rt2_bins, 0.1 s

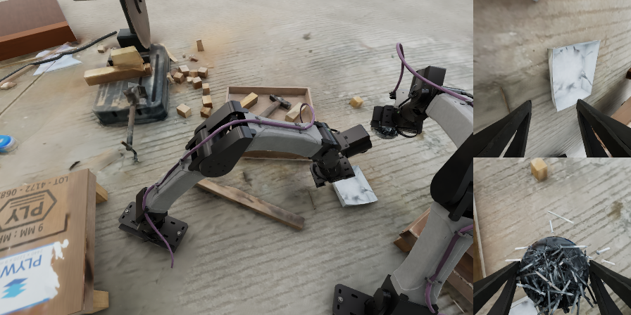R 548 -280 145, 51 1 -86, 11 -99 5, 85. L 314 -155 84, 24 -39 -89, 42 -78 46, 55. Camera -118 7 701, 53 20 -82, 36 -93 1

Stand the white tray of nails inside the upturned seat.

0 129 128 128 128 128 127 131 128 127 127 128 128 130 96
